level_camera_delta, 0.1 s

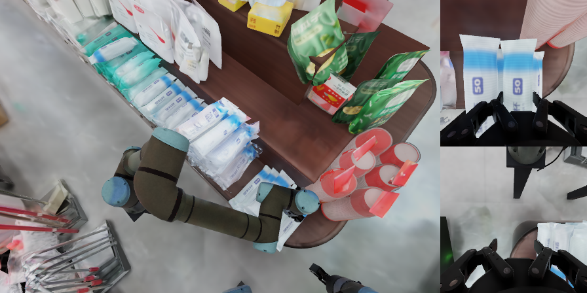R 346 947 -183, 0 100 0, -71 0 70, 88. L 245 1020 80, 0 100 -1, 70 0 -71, 71. Camera 1188, -4 93 36, 100 5 0

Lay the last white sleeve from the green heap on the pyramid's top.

R500500500 L501487501500500500510
